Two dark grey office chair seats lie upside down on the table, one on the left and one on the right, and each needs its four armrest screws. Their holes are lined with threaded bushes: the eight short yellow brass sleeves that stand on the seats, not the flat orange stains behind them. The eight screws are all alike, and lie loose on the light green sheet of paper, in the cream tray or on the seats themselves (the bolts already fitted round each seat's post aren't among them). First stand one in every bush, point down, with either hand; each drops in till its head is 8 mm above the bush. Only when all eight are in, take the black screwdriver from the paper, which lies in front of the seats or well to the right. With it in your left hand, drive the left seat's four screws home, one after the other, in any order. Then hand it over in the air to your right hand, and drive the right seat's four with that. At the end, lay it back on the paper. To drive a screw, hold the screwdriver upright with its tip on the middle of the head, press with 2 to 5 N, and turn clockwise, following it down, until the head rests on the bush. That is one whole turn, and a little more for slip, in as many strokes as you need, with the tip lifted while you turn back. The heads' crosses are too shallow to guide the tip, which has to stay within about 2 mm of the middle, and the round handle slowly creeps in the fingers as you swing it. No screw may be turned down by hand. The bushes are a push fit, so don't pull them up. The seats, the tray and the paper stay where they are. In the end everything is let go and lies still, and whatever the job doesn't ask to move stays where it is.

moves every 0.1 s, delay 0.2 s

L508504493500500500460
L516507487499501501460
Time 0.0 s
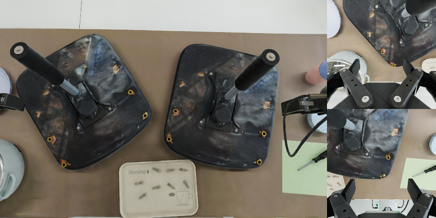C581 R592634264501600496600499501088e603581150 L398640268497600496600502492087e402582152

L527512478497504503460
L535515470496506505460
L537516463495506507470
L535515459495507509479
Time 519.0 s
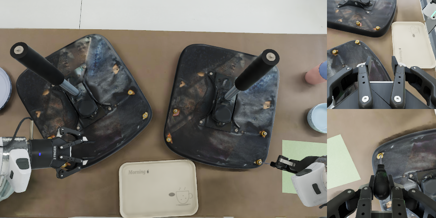C581 R594661227500600500408500539026e616583109 L451662239573568504505500400045e387582122

hold
R500501502
R500501502
R500501502
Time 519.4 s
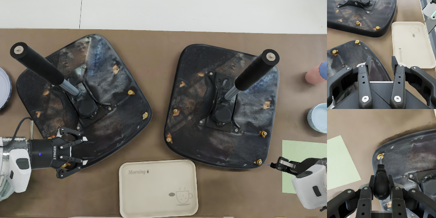C581 R594661226500600500408500540026e616584108 L451662239573568504505500400045e387582122

R500501502
R500501502
R500501502
R500501502
R500501502
R500501502
R500500502
R500500502
R500499502
R500498502
R500498501
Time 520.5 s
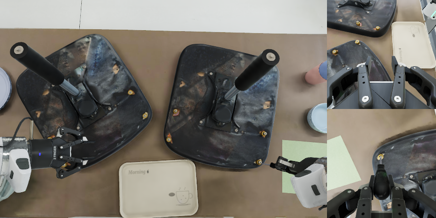C581 R594662226500600499408500540026e616583109 L451662239573568504505500400045e387582122

R500498501
R500498501
hold
hold
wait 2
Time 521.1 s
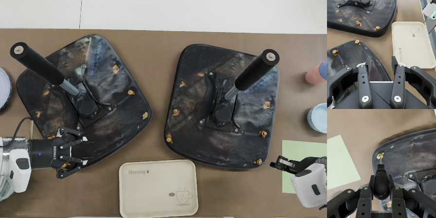C581 R594661227500600500408500540026e616583109 L451662239573568504505500400045e387582122

hold
R501501499
R501501499
R501501499
R501502499
R501502499
R501502499
R501502499
R500502499
R500502499
R500502499
R500502499e506501501
R500503499e506501501
R500503499
R499503499
R498502500
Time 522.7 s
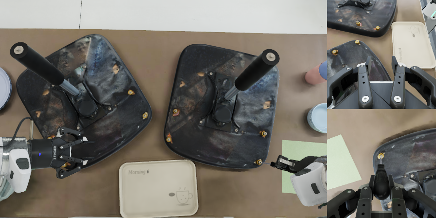C581 R594662227501600499408501540026e616583109 L451662239573568504505500400045e387582122

R498501500
R498500500
hold
R499500500
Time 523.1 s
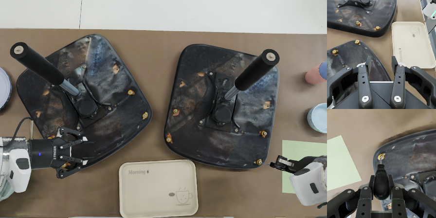C581 R594663227500600499408501540026e617583110 L451662239573568504505500400045e387582122

hold
R500500499
R501500499
R501500499
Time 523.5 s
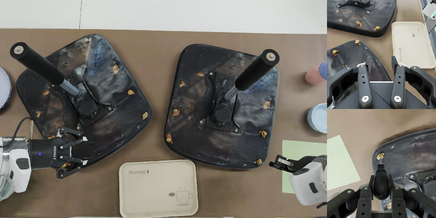C581 R594663227500600499408500540026e617583110 L451662239573568504505500400045e387582122

R501500499
R501501499
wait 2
Re505501500
Re505501500
hold
R499501499
R498501499
hold
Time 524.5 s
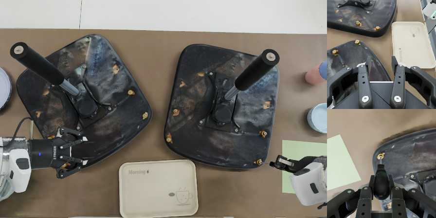C581 R594663227500600500408500540026e618583109 L451662239573568504505500400045e387582122

hold
hold
hold
hold
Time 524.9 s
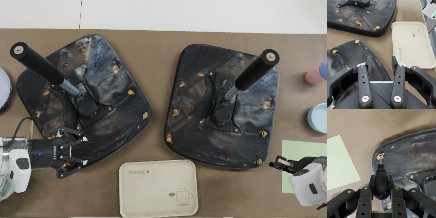C581 R594663227500600500408500540026e619584109 L451662239573568504505500400045e387582122

hold
hold
hold
hold
R500501500
R500502500
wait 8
R500501500499501500490e499499502
R500501500499505500490e499499502
R501501500499511500490e499499502
R501501500499517500490e499499502
R501501499499522499490e499500501
R501501499499527499490e499500501
R501501499499530499490e500500501
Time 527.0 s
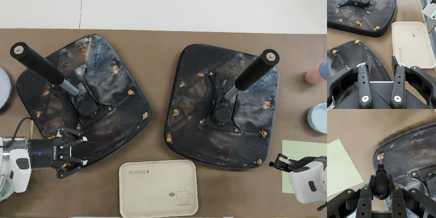C581 R594663227500600500414500551026e619584109 L451662239573568504505500400045e387582122

R501501499499533500490e500500501
R501501499499534500490e500500501
R501501499499535500490e500500500
R501501499499534500490e500500500
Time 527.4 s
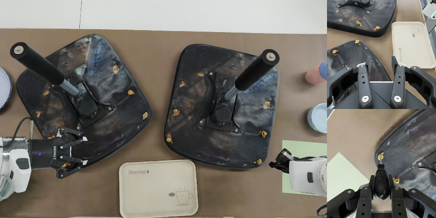C581 R594664227500600500434500575026e619584109 L451662239573568504505500400045e387582122

R501500499499532500490e500500500
R501500499499529500490e500500500
R501500499499525500490e500500500
R501500499499520500490e500500500
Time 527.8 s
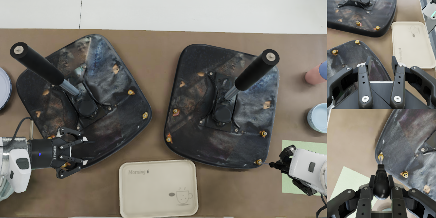C581 R595664227499600499465500594026e619584109 L451662239573568504505500400045e387582122

R500500499500514499490e500500500
R500500499500508499490e500500500
R500500499500504499490
hold
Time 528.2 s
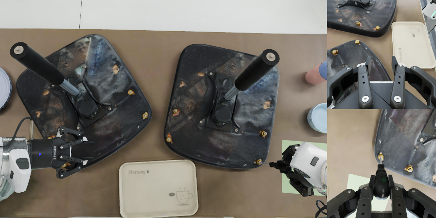C581 R595664227499600499484501599026e619584109 L451662239573568504505500400045e387582122

hold
hold
hold
R500500499500501500490e500500500
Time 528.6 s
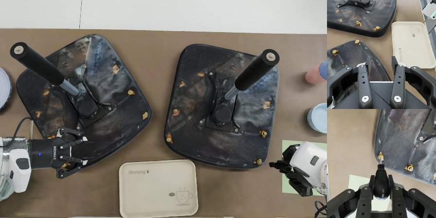C581 R595664227500600499487501599026e619584109 L451662239573568504505500400045e387582122

R500500499499504500490e500500500
R500500499499510500490e500500500
R500500499499516500490e500500500
R500500499499522500490e500500500
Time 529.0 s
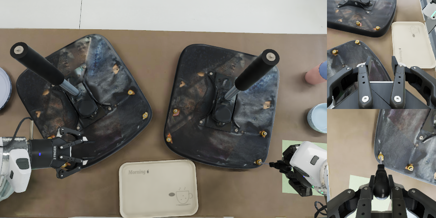C581 R595664227500600499490501599026e619584109 L451662239573568504505500400045e387582122

R500500499499527500490e500500500
R500500499499530500490e500500500
R500500499499533500490e500500501
R500500499499534500490e500500501
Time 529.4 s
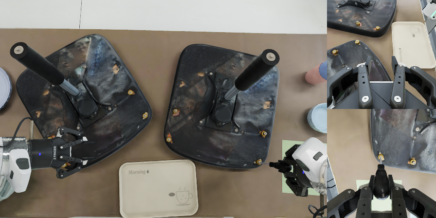C581 R595664227500600499513501599026e619584109 L451662239573568504505500400045e387582122

R500500499499535500490e500500501
R500500499499534500490e500500501
R500500499499532500490e500500501
R500500499499529500490e500500501
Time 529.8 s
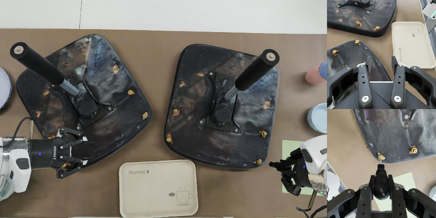C581 R595664226500600499547501588026e619584109 L451662239573568504505500400045e387582122

R500500500499525500490e500500501
R500500500499520500490e500500501
R500500500499514500490e500500501
R500500500499508500490e500500501
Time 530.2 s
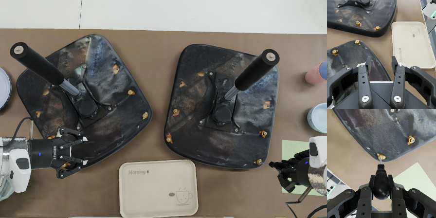C581 R595664226500600499571501570026e619584109 L451662239573568504505500400045e387582122

R500500500499504500490
hold
hold
hold
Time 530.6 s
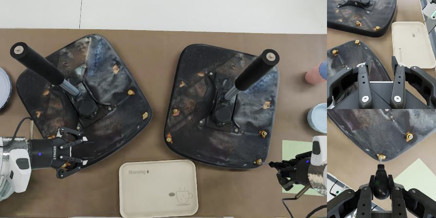C581 R595664226500600499578501563026e619584109 L451662239573568504505500400045e387582122

R500500500499501500490e500500501
R500500500499505500490e500500501
R500500500499510500490e500500501
R500500500499516500490e500500501
R500500499499522500490e500500501
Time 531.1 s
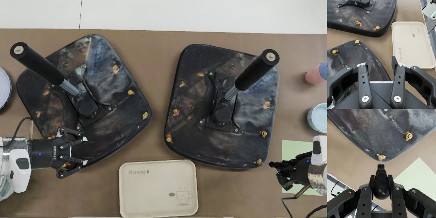C581 R595664226500600499580501561026e619584109 L451662239573568504505500400045e387582122

R500500499499527500490e500500501
R500500499499531500490e501500501
R500500499499533500490e501500500
R500500499499534500490e501500500
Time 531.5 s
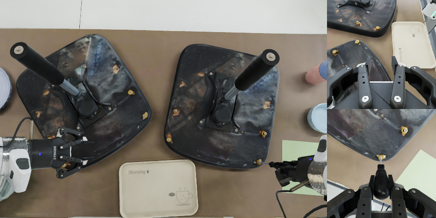C581 R595664226500600500591500540026e619584109 L451662239573568504505500400045e387582122

R500500499499535501490e500500500
R501499499499534501490e500500500
R501499499499532501490e500500499
R501499499499529501490e500500499
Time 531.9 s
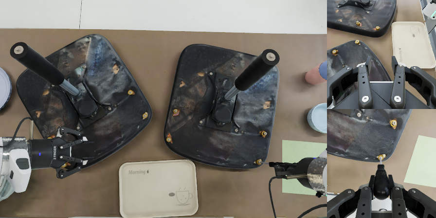C581 R595664226500600500600500505026e619584110 L451662239573568504505500400045e387582122

R501499499499526501490e500500499
R501499499500521501490e500500499
R501499499500514501490e501500499
R501499499500508501490e501500499
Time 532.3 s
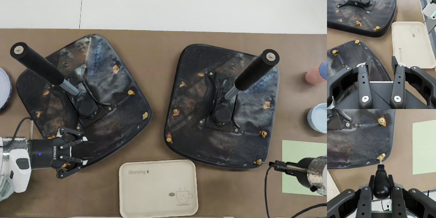C581 R595664226500600500597500476026e619584110 L451662239573568504505500400045e387582122

R501499499500504501490
R501499499
R501499499
R501499499
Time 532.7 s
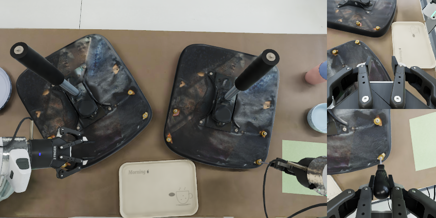C581 R595664226500600500594500467026e619584110 L451662239573568504505500400045e387582122

R501499499
R501499499
R501499499
R501499499
R501499499500501501490e501500499
R501499499500505501490e501500499
R501499499500511501490e501500499
R501499499500517501490e501500499
R500499499500522501490e501500500
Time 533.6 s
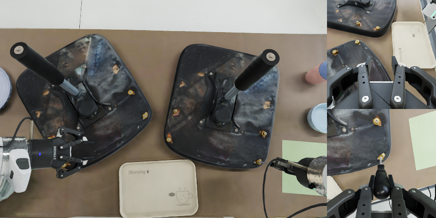C581 R595664226500600500593500464026e619584110 L451662239573568504505500400045e387582122

R500499499500527501490e501500500
R500499499500530501490e500500500
R500499499500533501490e500500500
R499499500500535500490e500500500
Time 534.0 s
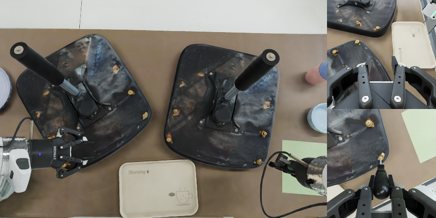C581 R595665226500600500582500443026e619584110 L451662239573568504505500400045e387582122

R499499500500535500490e500500501
R499499500499534500490e500500501
R499499500499532500490e500500501
R499499500499529500490e500500501
